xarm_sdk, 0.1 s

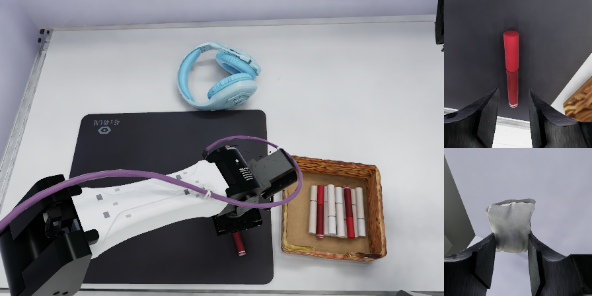R 417 -309 419, 93 3 37, 38 -7 -92, 37. L 182 -11 40, 18 7 -98, 28 -96 -1, 34. Camera 10 -17 737, 44 5 -89, 2 -100 -4
right.set_servo_cartesian([416.6, -308.9, 418.8, -67.9, -4.5, -90.0])
right.set_gripper_position(331)
left.set_servo_cartesian([181.9, -11.0, 40.0, -179.3, -11.2, 16.1])
left.set_gripper_position(298)

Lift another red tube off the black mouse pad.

right.set_servo_cartesian([416.6, -308.9, 418.6, -68.0, -4.4, -90.0])
right.set_gripper_position(0)
left.set_servo_cartesian([181.7, -9.5, 38.6, -179.0, -11.2, 16.2])
left.set_gripper_position(302)
